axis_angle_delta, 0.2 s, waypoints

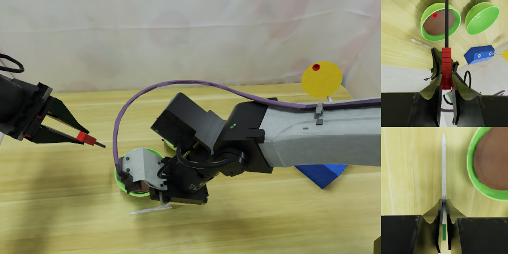R 163 38 64, -9 53 -84, 99 8 -6, 5. L 237 193 208, 16 -45 -88, 80 -46 38, 14. Camera -4 45 544, 58 -9 -81, -9 -99 5

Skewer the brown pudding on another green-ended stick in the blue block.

right position: 0.4 -3.4 3.4; rotation: -0.60 0.58 -0.55 12.6; gripper: 0.0
left position: 0.0 0.0 0.0; gripper: 0.0
